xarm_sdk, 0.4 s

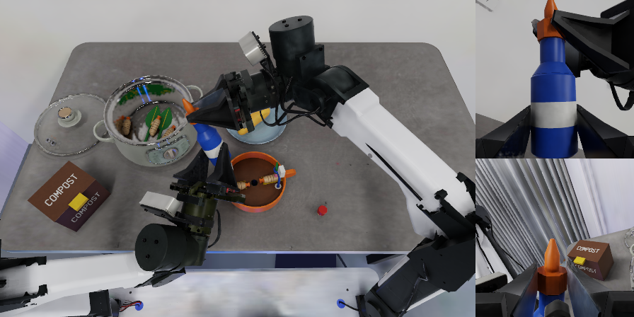R 276 70 376, -21 96 -18, 90 12 -41, 24. L 247 40 310, 93 -24 28, -36 -78 51, 38. Camera -3 3 739, 47 0 -88, -2 -100 0
right.set_servo_cartesian([275.7, 70.3, 376.3, -114.0, -63.4, 34.0])
right.set_gripper_position(227)
left.set_servo_cartesian([247.4, 40.3, 309.8, 61.0, -54.3, 99.5])
left.set_gripper_position(364)

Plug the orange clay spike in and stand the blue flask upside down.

right.set_servo_cartesian([278.3, 74.8, 379.7, -114.0, -61.1, 34.6])
right.set_gripper_position(0)
left.set_servo_cartesian([248.3, 42.8, 311.9, 61.1, -53.2, 100.0])
left.set_gripper_position(1)
